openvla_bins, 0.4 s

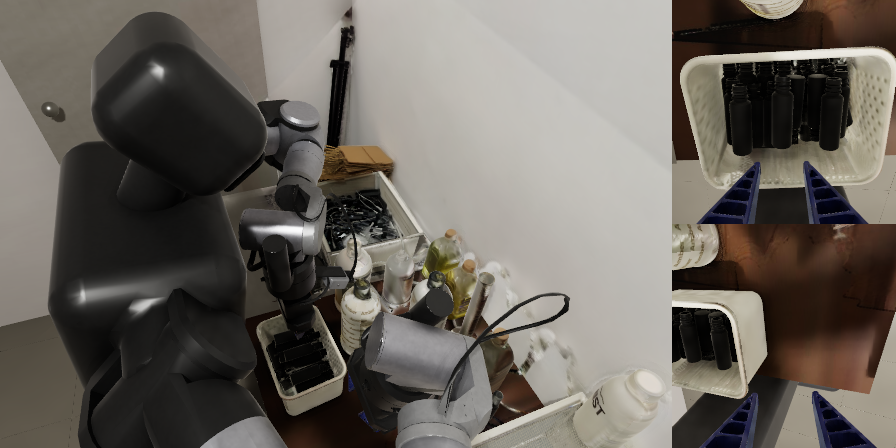R 37 298 709, -17 50 85, 38 83 -42, 39. L -79 211 848, 5 70 71, 38 64 -66, 33. Camera 906, 0 -72 -70

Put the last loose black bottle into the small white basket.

done
